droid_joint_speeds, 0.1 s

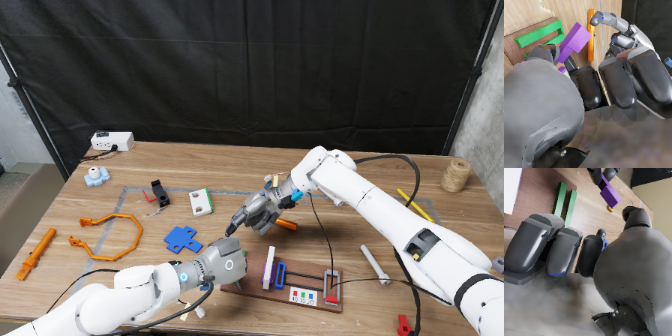R joints -5 -19 -55 -76 13 -45 58, 479 116 135, -79 47 -39, -51 -15 85, 37, tips -74 -140 230, -72 -187 231, -31 -138 134, -12 -143 127, 7 -146 125. L joints 76 65 14 -135 96 -15 -1, 411 118 100, 69 16 -70, 46 -85 26, 11, tips -47 161 216, -49 180 218, -18 147 127, 0 152 117, 17 159 112. Camera -65 50 836, 75 2 -66, 4 -100 1

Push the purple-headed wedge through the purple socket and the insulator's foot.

[-0.16, -0.08, -0.01, -0.44, -0.01, -0.26, -0.23, 0.62, 0.000, 0.000, 0.000, 0.000, 0.000, 0.000, 0.000, 0.000, 0.000, 0.000, 0.000, 0.000, 0.000, 0.000, 0.000, 0.00, 0.00, 0.00, 0.00, 0.00, 0.00, 0.00, 1.00, 0.000, 0.000, 0.000, 0.000, 0.000, 0.000, 0.000, 0.000, 0.000, 0.000, 0.000, 0.000, 0.000, 0.000, 0.000]
